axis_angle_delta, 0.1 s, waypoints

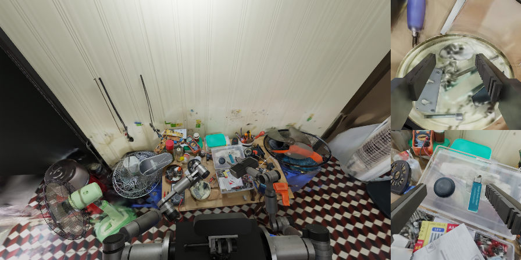R 533 -190 253, 74 30 -60, 44 -90 8, 62. L 464 62 55, 5 2 -100, 63 -77 1, 43. Camera -68 65 1294, 65 -1 -76, -4 -100 -2

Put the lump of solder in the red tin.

right position: -0.2 0.2 -0.6; rotation: -0.05 0.55 -0.83 0.3; gripper: 6.2
left position: -0.1 -0.1 -0.1; rotation: 0.20 0.71 0.67 0.8; gripper: 4.3
